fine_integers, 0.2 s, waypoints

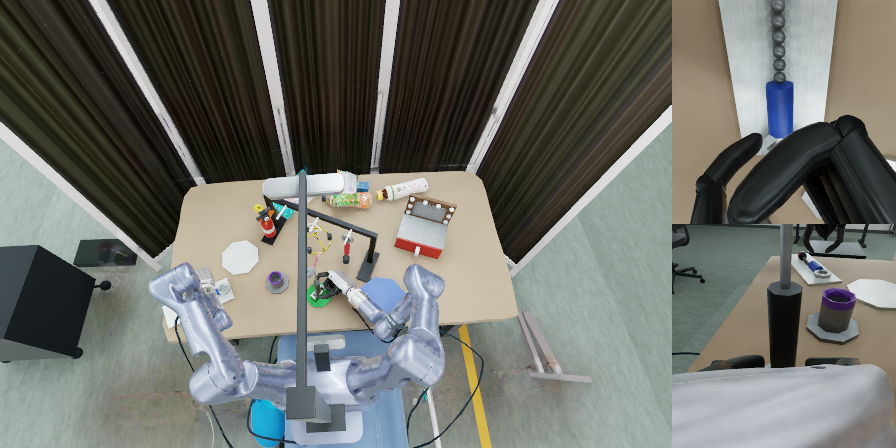R 321 18 67, -15 92 -36, 99 16 1, 36, tips -11 91 131, -25 116 151, -27 73 96, -43 81 86, -57 79 69. L 349 407 65, 6 -16 -98, 92 38 0, 33, tips 20 85 124, 44 111 144, 37 72 85, 53 78 76, 67 77 62. Camera -114 -38 1331, 48 -2 -88, -6 -100 -1
32058,1764,6689,-13256,-15781,-9254,3616,-1110,9144,13099,-2476,11622,15144,-2692,7258,9636,-4333,8084,8627,-5669,7908,6937,34853,40736,6469,16609,24924,-1488,3348,2035,8527,12439,4406,11125,14414,3721,7197,8549,5304,7832,7635,6690,7685,6231

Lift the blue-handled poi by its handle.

32058,1764,6689,-13268,-15795,-9249,4419,-1095,9183,13043,-2476,11622,15144,-2692,7258,9636,-4331,8084,8620,-5669,7908,6937,34855,40754,6474,16599,24931,-1485,4030,1998,8577,12354,4405,11113,14410,3720,7197,8549,5304,7832,7634,6690,7685,6231
